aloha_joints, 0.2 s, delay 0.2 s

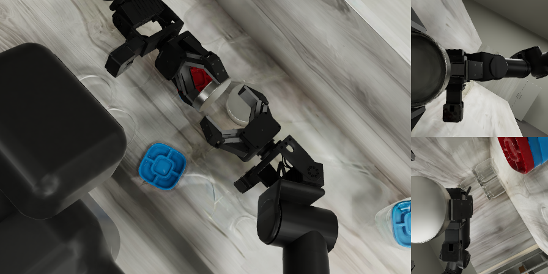R joints -19 -47 58 -96 116 -1 -50, 323 -19 206, -2 100 2, -87 -2 49, 107. L joints -40 41 -79 -75 -26 -56 14, 323 -8 205, -1 -100 -1, -50 1 -87, 84. Camera 145 -180 1201, 11 12 -99, 74 -68 0
[-0.700, 0.714, -1.375, -1.307, -0.461, -0.974, 0.237, 0.79, -0.339, -0.825, 1.007, -1.683, 2.033, -0.016, -0.878, 1.00]

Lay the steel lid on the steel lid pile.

[-0.700, 0.714, -1.375, -1.307, -0.460, -0.974, 0.237, 0.69, -0.358, -0.777, 1.022, -1.676, 2.044, -0.042, -0.851, 0.97]
